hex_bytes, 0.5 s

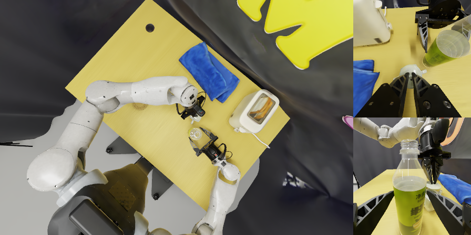R 101 793 -44, -66 15 73, 74 0 67, 78. L 108 787 64, 33 88 -33, -71 0 -70, 7. Camera 905, 0 100 6, 100 0 0

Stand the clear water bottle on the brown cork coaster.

7D080680A7FC8077FD1DC8027FF7FC800800800FFF
